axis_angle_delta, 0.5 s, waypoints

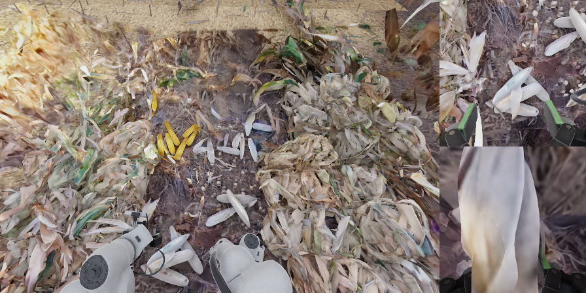R 354 -121 232, -6 5 -100, -84 -54 2, 65. L 346 296 682, 47 2 -88, 0 -100 -2, 90. Camera 146 -10 1547, 61 4 -79, 6 -100 0

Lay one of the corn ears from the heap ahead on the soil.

right position: 1.1 1.3 -0.1; rotation: 0.91 -0.29 -0.28 1.7; gripper: 2.5
left gripper: 9.1
